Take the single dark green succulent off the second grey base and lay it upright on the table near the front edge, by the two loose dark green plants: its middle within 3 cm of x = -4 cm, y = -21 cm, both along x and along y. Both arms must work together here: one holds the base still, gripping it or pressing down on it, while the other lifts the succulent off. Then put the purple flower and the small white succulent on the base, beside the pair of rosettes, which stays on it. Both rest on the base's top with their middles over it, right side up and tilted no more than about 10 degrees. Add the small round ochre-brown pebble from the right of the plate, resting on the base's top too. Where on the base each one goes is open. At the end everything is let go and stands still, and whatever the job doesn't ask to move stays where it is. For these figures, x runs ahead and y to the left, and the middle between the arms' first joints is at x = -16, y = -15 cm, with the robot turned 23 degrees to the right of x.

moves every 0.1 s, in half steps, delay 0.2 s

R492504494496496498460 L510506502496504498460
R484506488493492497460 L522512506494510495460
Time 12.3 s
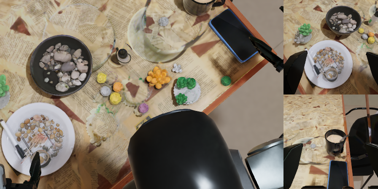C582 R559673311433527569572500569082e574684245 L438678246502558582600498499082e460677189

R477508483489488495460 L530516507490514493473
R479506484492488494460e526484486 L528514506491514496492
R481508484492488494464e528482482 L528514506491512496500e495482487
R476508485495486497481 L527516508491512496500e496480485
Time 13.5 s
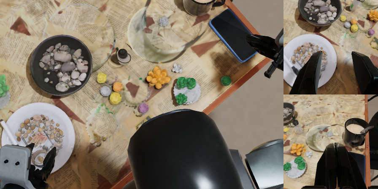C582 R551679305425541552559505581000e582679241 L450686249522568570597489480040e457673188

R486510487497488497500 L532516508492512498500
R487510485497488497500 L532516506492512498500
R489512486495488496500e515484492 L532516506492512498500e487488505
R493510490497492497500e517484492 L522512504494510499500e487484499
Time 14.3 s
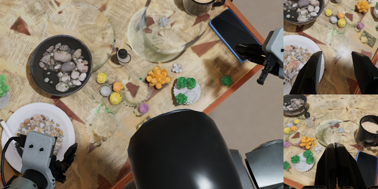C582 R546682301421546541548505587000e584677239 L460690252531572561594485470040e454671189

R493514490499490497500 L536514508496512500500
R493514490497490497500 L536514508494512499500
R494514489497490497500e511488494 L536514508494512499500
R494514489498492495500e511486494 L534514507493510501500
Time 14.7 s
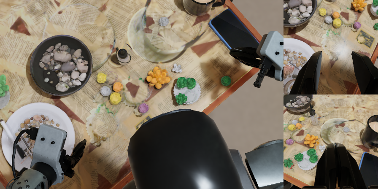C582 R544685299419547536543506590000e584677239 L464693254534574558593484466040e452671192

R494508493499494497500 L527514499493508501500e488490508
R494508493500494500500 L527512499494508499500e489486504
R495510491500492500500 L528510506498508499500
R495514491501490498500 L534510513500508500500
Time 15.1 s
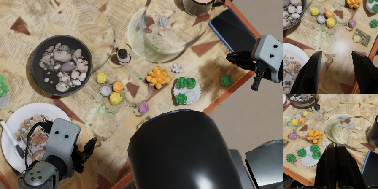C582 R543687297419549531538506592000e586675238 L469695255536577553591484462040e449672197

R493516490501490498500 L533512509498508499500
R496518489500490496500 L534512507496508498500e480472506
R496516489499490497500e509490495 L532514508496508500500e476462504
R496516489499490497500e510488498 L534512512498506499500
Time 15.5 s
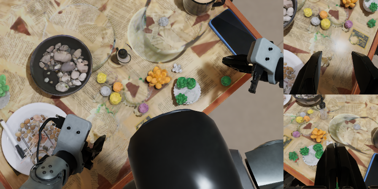C582 R541690295417549526533506594000e586675238 L474697256538577551589484458040e448672199

R493516490501492498500 L537508515499506497500
R494508493 L527506508
R496510494501494498500 L526508505498504499500
R499514493501492498500 L528510506498504499500e489490519
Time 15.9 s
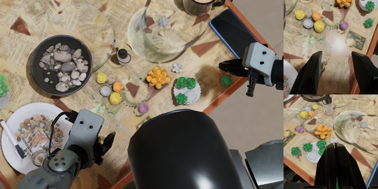C582 R540693293416551520527506596000e587674238 L479699258539578549588485455040e444667201

R498518490501490498500 L532510508e487490527
R497518492503490499500 L534512507500506500500
R495518491501490498500e506492501 L536512508500506500500
R495516491501490498500e508490502 L534512507499506502500
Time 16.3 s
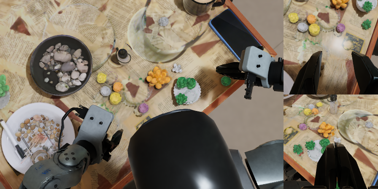C582 R539695291416552516522505597000e586674238 L484701260539579548587485453040e442666206

R495516491501490498500 L535514505497506501500
R493514490502492501500 L533514504496504500500
R499512493503494499500 L525510503
R498512495503494499500 L525510503497504501500
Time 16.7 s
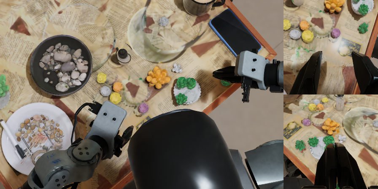C582 R537699289416553510515505599000e587674238 L489703262540579547586487450040e442669212

R499514493503492499500 L526510505
R497518492502490501500 L531510510502504501500
R497518492502490501500e506494507 L530512507501504503500
R495518491503490499500e506492507 L531510510e511514534
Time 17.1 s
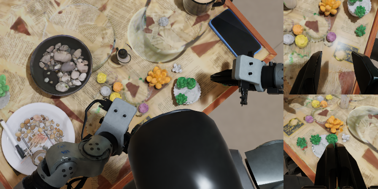C582 R537702288416553507511504599000e587674238 L494705264540579546585487449040e443673218

R495516491502490501500 L528510511503504503500e511514534
R493516490501490503500 L530510512503504503500
R497518492502490501500 L530510512
R498512495503494499500 L520506509
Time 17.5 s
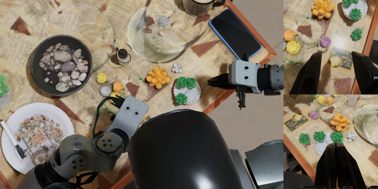C582 R536705286415553501504503600000e587674239 L499707265540579545584488447040e446677223

R500510496503494499500 L519508511503502503500
R497508497 L522506515505502504500
R497512497502494501500e505494509 L528506515506502505500
R497512497502494501500e505494509 L526508514506502505500
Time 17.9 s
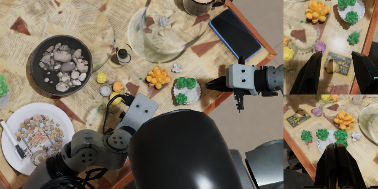C582 R535708284416554498499503600000e586674240 L504708267540580545584489446040e449680227

R497510497501494503500 L528508515506502505500
R495508497501496503500 L527508517506502505500
R495510497502496501500 L528506515506502505500
R497510497502494501500 L524506515506502505500
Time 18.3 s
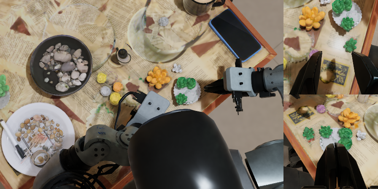C582 R534711283416554494495503600000e587674241 L509710269538580547583492445040e454683231

R498508499 L520504514505502503500
R500506500 L518502513505502503500
R500504500 L518502513505502503500
R499504502502498501500e506494507 L520500514505502503500
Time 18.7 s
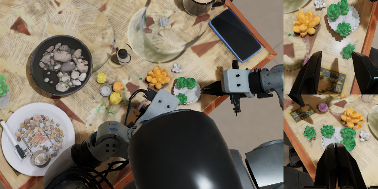C582 R534713282416554492492502600000e586675242 L513712270537580548583495445040e458686234

R499502502e505494509 L516500512505502503500
R497502503 L516500512
R497498503 L515500511
R498500504 L515498511
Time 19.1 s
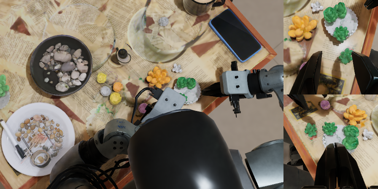C582 R534714281417554491490502599000e586674242 L516714272536580548583497444040e462687235

R498500504 L513496510505502503500
R498500504 L513496510506502501500
R500500504502500501500 L513496510
R500498504 L511496510
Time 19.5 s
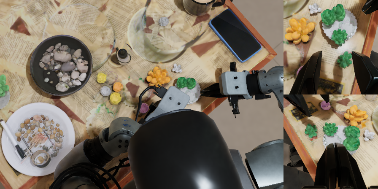C582 R533715281416554491490502600000e586675242 L517715273535580549583498444040e463687236

R500498504 L513494506
R500498504 L510494507
R500498504 L510494507504502500500
R500498504 L509494509
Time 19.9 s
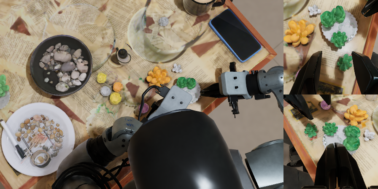C582 R533715281416554491490502599000e586675242 L518715273534580550583499444040e464688237

L511494510504504502500
L511496510
L510496507
L510498507
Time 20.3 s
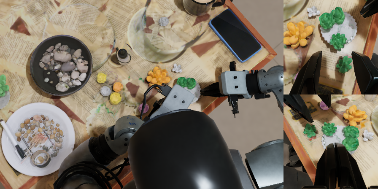C582 R533715282416554491490502600000e586675243 L519716274534580549583499444040e465688237

L510496507
L512496508
L509492509
L507492508
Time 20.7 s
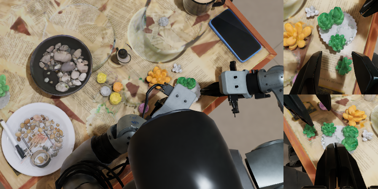C582 R533715282416554491490501600000e586675243 L520717274533581549583500444040e466688238

L506490505
L506490505
L506490505
L506490505
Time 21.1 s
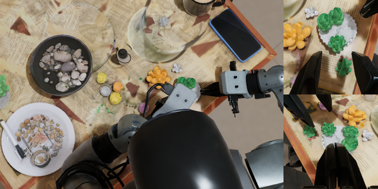C582 R533715282416554491490501600000e586675243 L520717275533580549583500444040e466688238

L505492504
L504494502
L504496502
hold
hold
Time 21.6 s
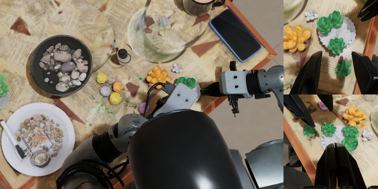C582 R533715282416554491490501600000e586675243 L521716275534579550582500443040e467688239

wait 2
R496512498 L501506503497500503500
R494524499 L504512506494500504500
R493534497 L504518506493500506500
R494536495 L503522503493500506500
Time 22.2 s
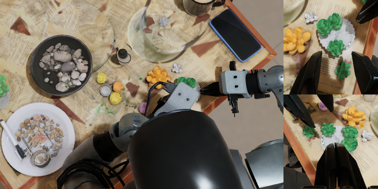C582 R532716282415552491491501600000e585676243 L522716276534580550582501443040e467688239

R495530496 L503516503494500504500
R495528496 L502516505494500504500
R495528496 L504514506496500505500
R496522494 L503512503
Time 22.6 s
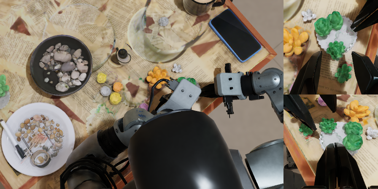C582 R531720282415553491491501600000e583678244 L522719277532582547582500443040e469687241

R498518495 L500512504497500503500
R498514495 L500512504497500503500
R498514495 L502512505496500505500
R501512494 L504512506
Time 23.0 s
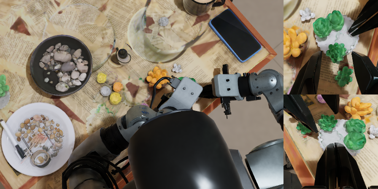C582 R530723282415552492490500600000e581679244 L523721278531584545582501443040e470687242

R503512495 L501508503497500503477
R503512495 L499504502497500501477
R503512495 L500502500498500499489
R503512493 L499500502500500500490
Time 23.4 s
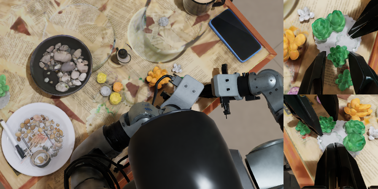C582 R530723282415551492490500600000e581679244 L523723278529585544582501443028e471687243

R503512493 L499500502500500500490
R503512493 L500500500500500500490
R503512495 L498494499
R503512493 L496490498
R503512493 L499488497
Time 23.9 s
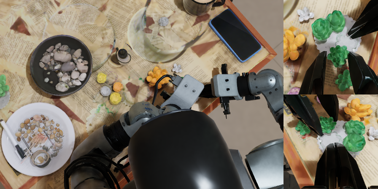C582 R530723282415551492490499599000e581679244 L523723278529585543582501443028e471687243

R503512493 L499488497
R503512493 L498488499
R503512493 L499486497
R503512493 L499486497
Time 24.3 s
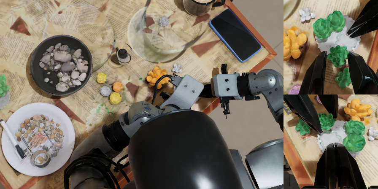C582 R530723282415551492490499599000e581679245 L523721278529585543582501443028e471687243

R503512493 L501488498
R503512493 L500488500
R503512493 L500488500
R503512493 L501488498
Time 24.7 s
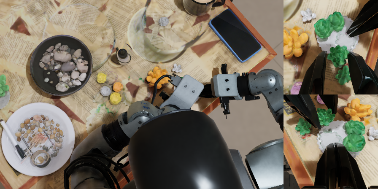C582 R530723282415551492490499599000e581679245 L523719278529585543582501443028e471687243

R503512493 L501490498
R503512493 L501490498
R503512493 L501488498
R503512493 L501488498e509504495
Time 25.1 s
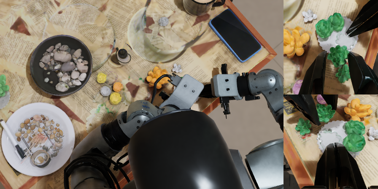C582 R530723282415551492490499599000e581679245 L522718278529585543582501443028e471687244

R503512493 L501488498e509506495
R503512493 L501490498
R503512493 L498490499
R503512493 L502492496
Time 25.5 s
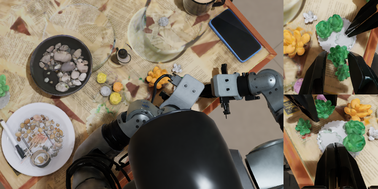C582 R530723282415551492490499599000e581679245 L522716277529585544582501443028e472687243

R503512493 L501494498
R503512493 L501496498
R503512493 L503496499
R503512493
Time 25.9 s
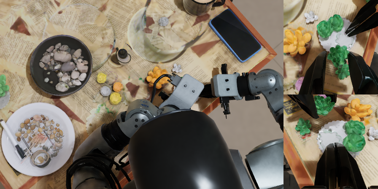C582 R530723282415551492490499599000e581679245 L522716277529585543582501443028e472687243

R503512493
R503512493
R503512493
R503512493
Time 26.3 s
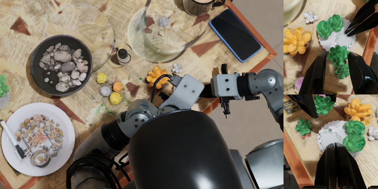C582 R530723282415551492490499599000e581679245 L522715277529585543582501443028e472687243

R503512493
R503512493
R503512493
R503512493
R503512493
R503506493 L493504492
R503500493 L484506482500502500490
R503496493 L479508475500504500490
R505490494 L478508476502506501490
R504488495 L479508475503506499490
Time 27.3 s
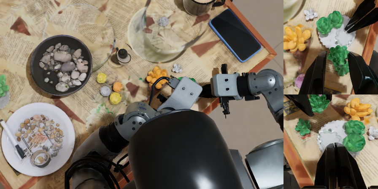C582 R530723282415552492491501600000e581679244 L521716275530585543582501443028e471688242

R501484498 L481508480
R505486498503496499500 L481508480502504501490
R511490494 L479508479
R517494492501496498500 L476510476499504502490
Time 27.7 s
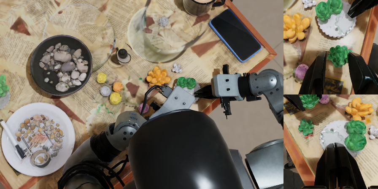C582 R530721281416554491490502600000e583678243 L518717271532585543580500440028e467688237

R517492492501494498500 L479510475
R517492492 L479510475499504502490
R517492492501496498500 L477508474e469490477
R512494492 L480506482499504502490e472490485
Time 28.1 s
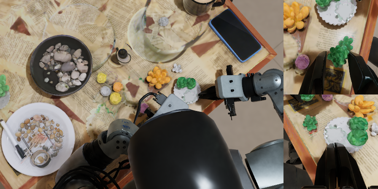C582 R533721280418556489488502599000e584677243 L514718267533585542578500438028e463688233

R515496500501490494500 L488516483
R518498504501484489500 L495526487
R523502506501482487500 L491536487
R520504500501486489500 L491528491
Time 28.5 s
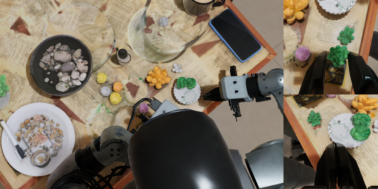C582 R536720280420559485483502599000e585675244 L511720263534585540577500436028e459687230

R509500509501486489536e508482530 L494522495
R498494519501486487536e506482540 L497518497
R491490524501486489526 L497520497
R487490523500486491507 L495520496
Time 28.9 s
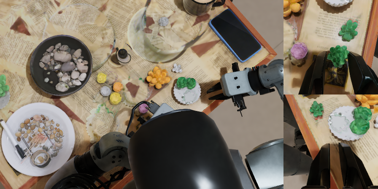C582 R538720281426564479475503597020e586674249 L511723263534585541577500436028e458687228

R492490518500486491500 L495518496
R493494519501486489500 L495516496
R493494521503486488500e494482541 L496514494
R488494525503486488500e492480547 L496514494
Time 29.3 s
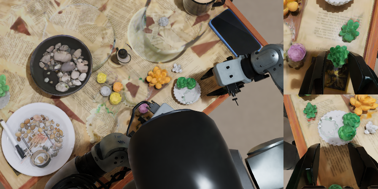C582 R536718286431567474467503594036e584672256 L511725263534585541577500436028e458687227

R487494523502486490500 L496512494
R484494521502486492500 L496512494
R487496523502484490500 L496510494499500502514
R486500525505482489500 L496510494499500502512
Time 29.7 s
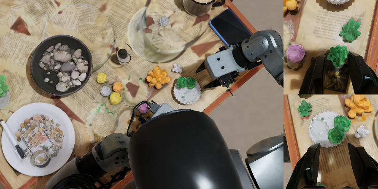C582 R533717290438572469459503591036e582670263 L511726264534585541577500436028e458687227

R486502525506482487500e475484544 L494508493497500501507
R486500525508480488500e474480543 L494508493
R493500515503488493500 L496506494
R490504513503488495500 L499502497
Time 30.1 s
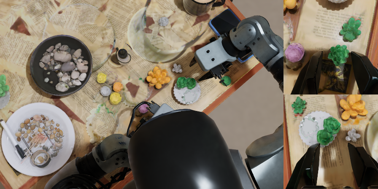C582 R530717295447577465449503586036e577669270 L511727263534585541577500436038e458687227

R484504519507482494500
R480504528510476492500
R490506522509482491500e470482532
R492510518509482491500e469480530 L500498500
